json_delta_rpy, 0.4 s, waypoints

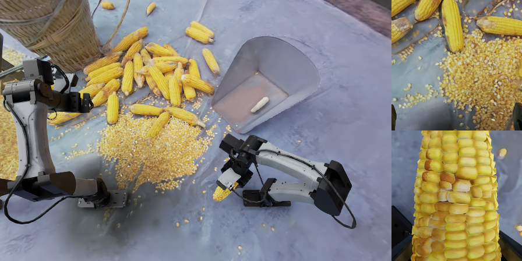R 53 -191 108, -28 19 -94, 68 73 -6, 59. L 278 390 321, 46 -1 -89, 0 -100 1, 97. Camera -166 -32 972, 46 -1 -89, 0 -100 1

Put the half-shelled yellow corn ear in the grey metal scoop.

{"right": {"position": {"x": 23.8, "y": 4.6, "z": 26.8}, "rotation": {"roll": 2.3, "pitch": -1.7, "yaw": -4.0}, "grip": 0.54}, "left": {"position": {"x": 0.2, "y": -0.1, "z": 0.3}, "rotation": {"roll": 0.0, "pitch": -0.1, "yaw": 0.0}}}
